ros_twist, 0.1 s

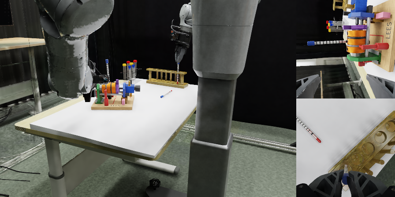R 289 -551 144, 19 18 -97, 65 -76 -2, 9. L 433 7 153, 39 -88 -26, -12 23 -97, 59. Camera -139 736 389, 41 -85 -32, -90 -43 0

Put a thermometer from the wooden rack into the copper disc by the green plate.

right_twist: {linear: {x: -0.002, y: 0.002, z: 0.057}, angular: {x: 0.00, y: 0.00, z: 0.00}}
right_gripper: {position: 0.003}
left_twist: {linear: {x: 0.000, y: 0.000, z: 0.000}, angular: {x: 0.00, y: 0.00, z: 0.00}}
left_gripper: {position: 0.060}
